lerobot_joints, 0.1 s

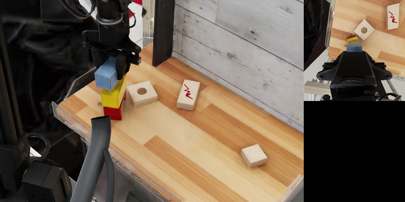R joints 25 8 31 2 52 8, 254 111 93, -1 0 -100, 26 -97 0, 28. Camera -129 -317 598, 52 47 -72, 67 -74 0
{"j1.pos": 25.4, "j2.pos": 8.0, "j3.pos": 31.1, "j4.pos": 2.1, "j5.pos": 52.0, "j6.pos": 7.8, "grip.pos": 51}

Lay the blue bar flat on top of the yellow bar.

{"j1.pos": 25.3, "j2.pos": 8.5, "j3.pos": 31.2, "j4.pos": 2.2, "j5.pos": 51.4, "j6.pos": 7.4, "grip.pos": 0}
